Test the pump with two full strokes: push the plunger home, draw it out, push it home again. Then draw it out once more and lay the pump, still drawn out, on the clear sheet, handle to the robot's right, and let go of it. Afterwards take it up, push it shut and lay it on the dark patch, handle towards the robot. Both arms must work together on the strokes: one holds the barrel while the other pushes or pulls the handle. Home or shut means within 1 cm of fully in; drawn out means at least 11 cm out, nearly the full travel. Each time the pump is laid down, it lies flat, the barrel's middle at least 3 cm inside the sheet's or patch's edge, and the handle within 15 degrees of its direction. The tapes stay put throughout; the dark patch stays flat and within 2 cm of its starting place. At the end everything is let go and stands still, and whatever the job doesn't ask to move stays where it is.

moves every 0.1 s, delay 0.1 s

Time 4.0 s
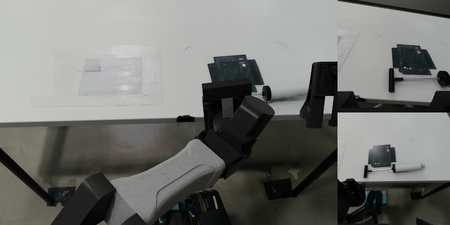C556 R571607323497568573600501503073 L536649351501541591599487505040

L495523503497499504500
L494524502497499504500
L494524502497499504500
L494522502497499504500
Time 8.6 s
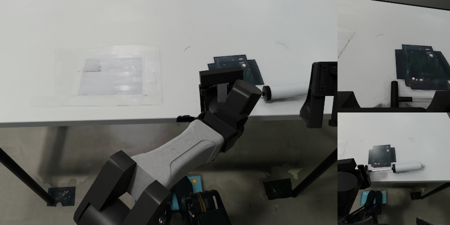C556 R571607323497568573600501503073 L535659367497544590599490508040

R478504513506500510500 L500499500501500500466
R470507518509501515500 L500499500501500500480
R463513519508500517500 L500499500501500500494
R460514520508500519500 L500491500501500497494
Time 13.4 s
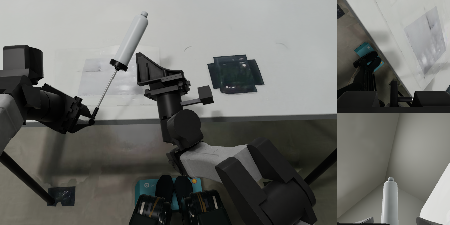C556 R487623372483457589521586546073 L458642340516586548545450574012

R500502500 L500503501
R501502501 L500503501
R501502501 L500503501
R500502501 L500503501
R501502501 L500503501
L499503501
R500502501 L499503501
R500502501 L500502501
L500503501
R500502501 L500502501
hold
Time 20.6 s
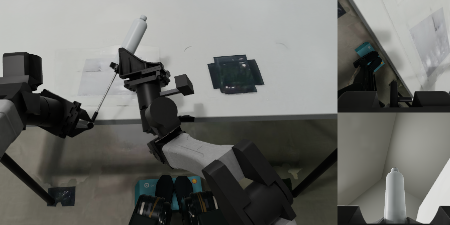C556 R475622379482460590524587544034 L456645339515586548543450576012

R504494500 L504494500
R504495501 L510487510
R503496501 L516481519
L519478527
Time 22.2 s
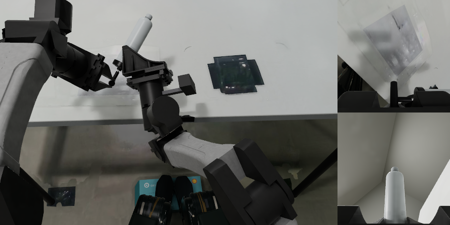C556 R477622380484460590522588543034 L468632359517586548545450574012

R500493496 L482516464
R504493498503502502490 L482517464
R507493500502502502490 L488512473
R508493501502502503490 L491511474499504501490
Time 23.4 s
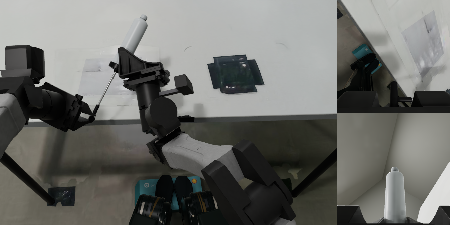C556 R475622378482459589524586545034 L458643343514585550543449574012

R502498500 L496508480496502500490
R501498500 L496508480496502500490
L497508480496502500490
L498507482496502500490
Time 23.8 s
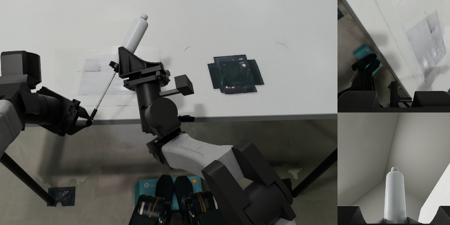C556 R475621378483458589523586545034 L456644341514585551544449574012

L499506484496502499490
L500505485496502499490
L500505485496502499490
L501505486496502499490
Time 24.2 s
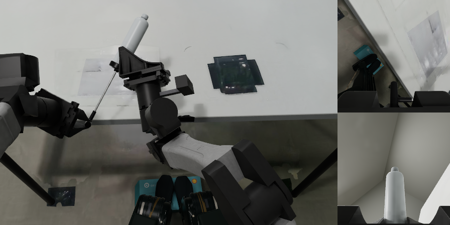C556 R476621378483458589523586545034 L456644340514585551544449574012

L501504486496501499490
L501504487496501499490
L502503490496501499490
L503503491497501499490
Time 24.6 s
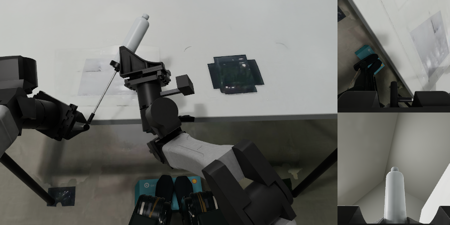C556 R476621378483458589522587545034 L455645339514585550544449574012

L504503492497501499490
L503503492497501499490
L503504493496501499490
L502504493496501499490
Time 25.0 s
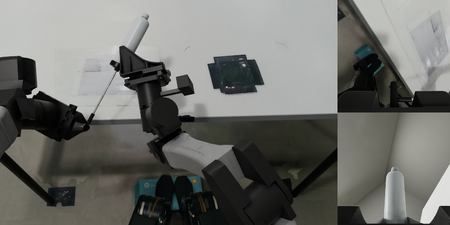C556 R476621378483458589521587545034 L455644338514585551544449574012

L502504493497501499490
L502504494497501500490
L502504494497501500490
L501503495
L499503496
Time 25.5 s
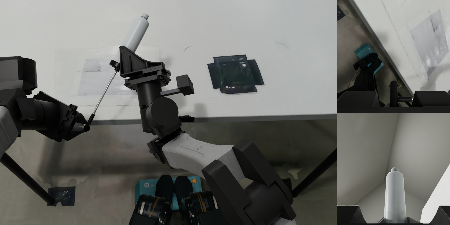C556 R476621378483458589521587545034 L455644338515585550544449574012

L499502497
L499502497
L499502498
L499502499
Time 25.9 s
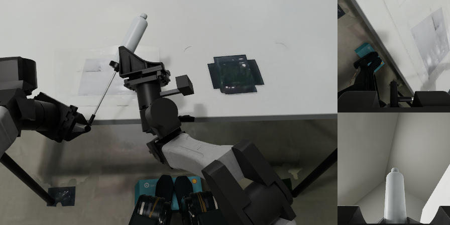C556 R476621378483458589521587545034 L456644337516585549544449574012

L498502499
L498502500
L498502500
L498501500
L498501500
L498501500
L498501500
L498501501
L498501501500500501530
L499501501500500501530
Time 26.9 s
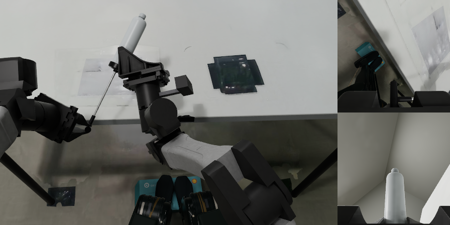C556 R475621378483458589521587545034 L456645337516586549544450574013

L499500501500500500527
L499496509503498500505
R499502500 L498494513505497500500
R499502500 L499494512505497500500
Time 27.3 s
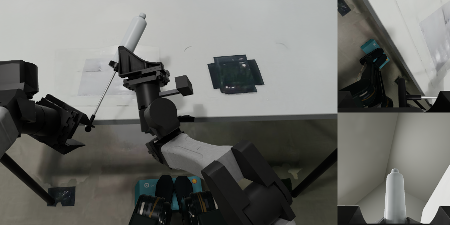C556 R475620378484458589521587545034 L456646333517588544546454576043

R500502500 L498494512505497500500
L498495512505497500500
L498495511504497500500
L495482504504498500500
L492470497504498500500
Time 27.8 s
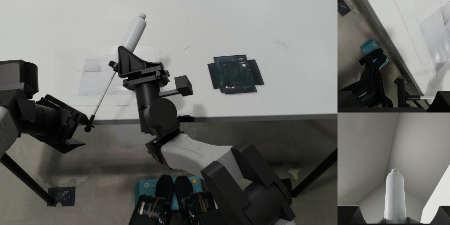C556 R475620378484458589521587545034 L456646334517588544546453576042

R499503500495496493490 L491458490505501501500
R499504501491492488490 L489447484506502502500
R500506501487489483490 L495448482510508507500
R499506500484486479490 L502455482513514512500
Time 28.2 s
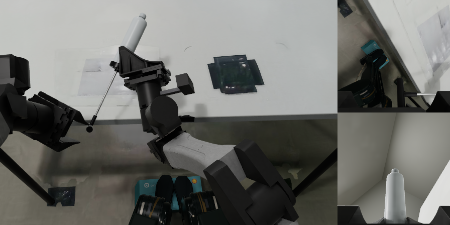C556 R476621378481461590524587543034 L454640332515588545545453576042

R495510497484484477490 L509467484514519515500
R490520494483483475490 L511477486513521517500
R487532492483482472490 L515485487513523518500
R487542492482481470490 L513488489514523519500
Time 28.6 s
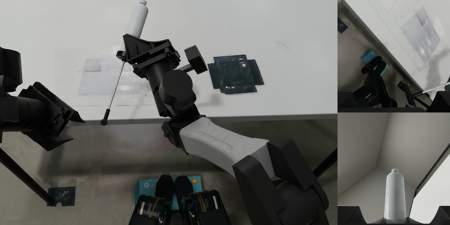C556 R479614380468472590532587538034 L455632328511584553561452563042

R489543492484481468490 L511487492516523519500
R492536492486481469490 L510483495518522519500
R493524491490481470490 L511481497519522519500
R494515488493480472490 L511480498519522519500
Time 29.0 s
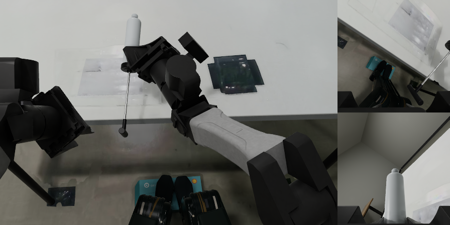C556 R478625381451495587549581532034 L459632324509581558580459544042

R494514486495480472490 L511481499519522518500
R495519485496480472490 L511481498518522518500
R497524485496480471490 L511482498518522519500
R498529486496480471490 L512481498518522519500
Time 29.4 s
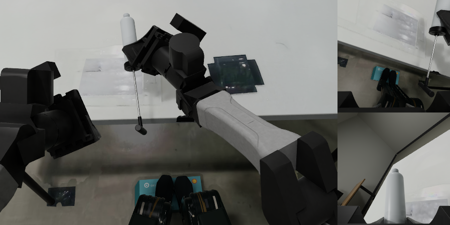C556 R478624381440507579560569540034 L463630322509575566593470522042

R499537486497480470490 L511481497518522519500
R499547487497480470490 L511481497518522518500
R500561486496480469490 L511481497519522518500
R502570484495480468490 L512481497519522518500
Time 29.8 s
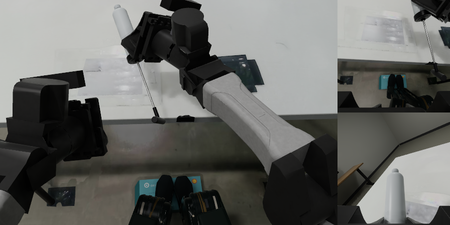C556 R478619381432514572567551554034 L467628320511568572599485499042

R504570482495480469490 L508483499515517513500
R506562481498480470490 L504483502511511508500
R506554481501480472490 L501485504509506505500
R506549482503479473490 L501488503507504503500
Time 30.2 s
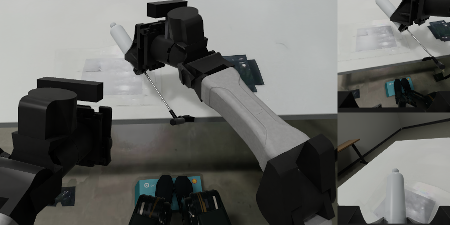C556 R479628379428529563569532565034 L469627319514563576599497484042

R505547484504479475490 L502488502506503502500
R504548485505479475490 L503489501506503501500
R504549486505479476490 L503490500505503500500
R503549487506479477490 L502493500504502500500
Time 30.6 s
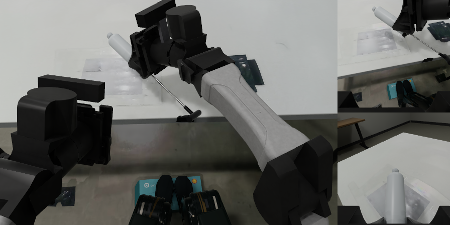C556 R481631377426537556563509577034 L469625319514561578598499482042

R501547487507478478490 L501497500
R501545487508478479490
R499542488510478481490 L501503499
R498540488511478482490 L501502499
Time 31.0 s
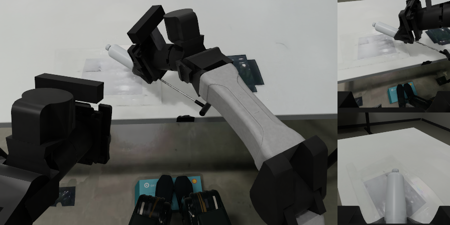C556 R482636377425543550551488585034 L469623320515558580598500481042

R497540488511477483490 L501501499
R497543487511477483490
R497543487511477484490
R496543487512477485490
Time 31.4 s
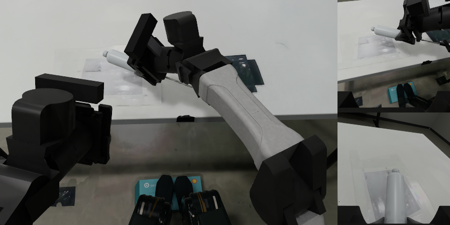C556 R483638378423544546534467588034 L469623320515558580598500481042

R494540490508481489490
R492535494504486493490
R491531497502490496490
R491534498499492497490
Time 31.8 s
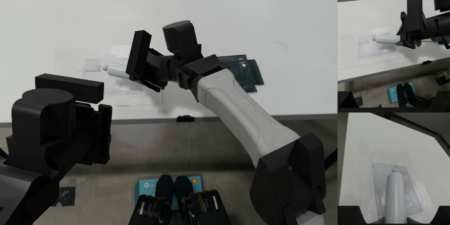C556 R483643377422548541519456588034 L469623320515558580598500481042

R491534498498494498490
R491531498498494499490
R491527498498494499490
R490526499499494499490
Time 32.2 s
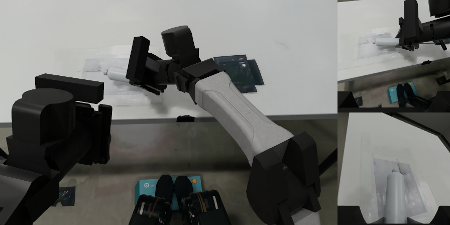C556 R482648378422548540517456588034 L469623320515558580598500481042

R491525498498495499490
R492524496498495499490
R492521495498495499490
R492520495498495499490
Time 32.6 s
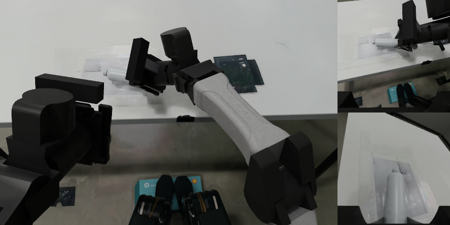C556 R482649379422548540517456588034 L469623320515558580598500481042

R493520494498495499490
R493520494498495499490
R494519495498495499490
R496516495498497499490
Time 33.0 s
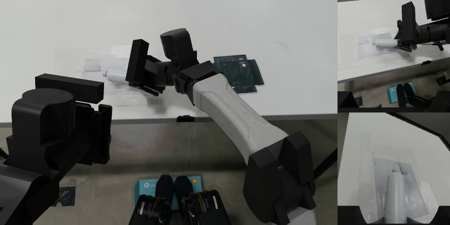C556 R481651379421548538516456588034 L469623320515558580598500481042

R498510496
R500502498
hold
hold
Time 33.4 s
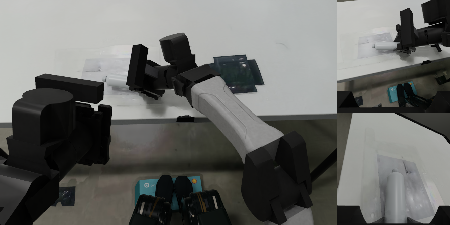C556 R481654378421549536514456589034 L469623320515559580598500481042

hold
hold
hold
R501497499
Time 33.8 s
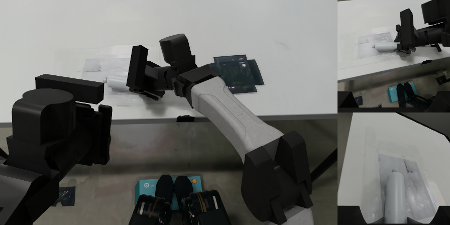C556 R481655378421550536513457589034 L469623319515559579598500481042

R500496500
R500495500
R500494501
R500494501
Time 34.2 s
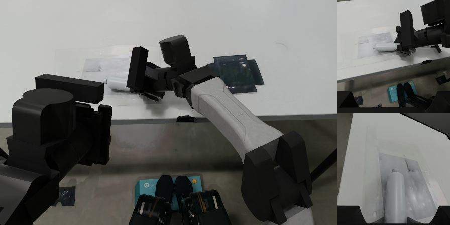C556 R481656378421550535513457590034 L469623319515559579598500481042

R500494501501500500518
R500494501501500500518
R500494501501500500515
R500494501
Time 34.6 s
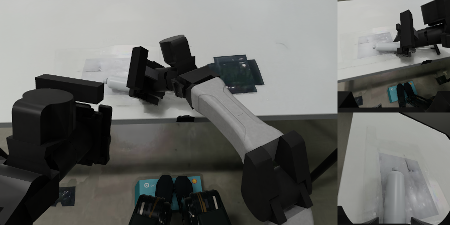C556 R481656378421550535513457590053 L469623319515559579598500481042

R500494501
R500494500
R501495500
R501497500
